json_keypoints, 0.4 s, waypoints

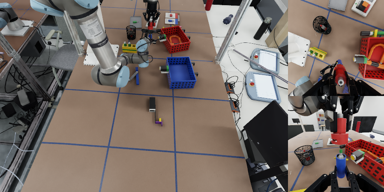R 400 96 112, 18 87 -46, 98 -19 2, 29. L 400 130 234, -3 -19 -98, 93 35 -9, 31. Camera 416 -1124 1014, -3 58 -82, 100 6 1
{"right": {"points": [379.1, -8.2, 167.4, 375.9, 100.9, 111.6, 424.5, 91.6, 112.5]}, "left": {"points": [403.8, 151.9, 352.1, 424.3, 138.7, 231.9, 376.7, 120.7, 236.6]}}

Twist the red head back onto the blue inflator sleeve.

{"right": {"points": [378.9, -8.8, 167.3, 390.1, 97.5, 111.8, 409.7, 93.7, 112.2]}, "left": {"points": [406.0, 147.8, 339.5, 412.0, 129.0, 220.7, 393.4, 122.0, 222.5]}}
